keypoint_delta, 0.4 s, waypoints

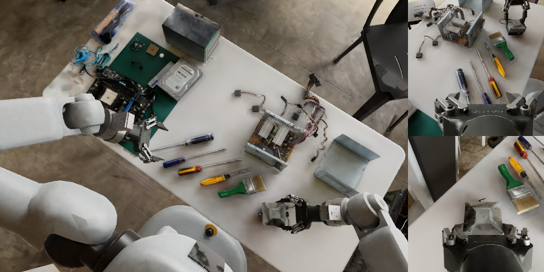R 243 1116 27, -65 76 0, 1 0 100, 74. L -117 976 229, 59 81 -5, -9 1 -100, 92. Camera 1148, 0 97 26, 100 0 0

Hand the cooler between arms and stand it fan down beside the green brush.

R501507500502501478501501520 L500500500500500496500500505
